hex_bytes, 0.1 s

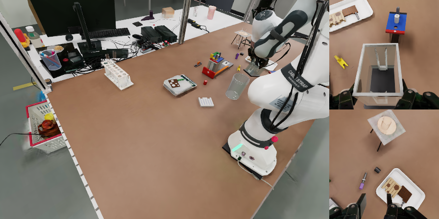R 719 362 1242, 22 93 28, 97 -23 -1, 39. L 635 499 874, 48 84 25, 40 4 -92, 67. Camera 672, 6 75 66, 100 -8 0

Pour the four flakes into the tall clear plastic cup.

8008008008008008008D87E37EC88F7ED8847DAB0F
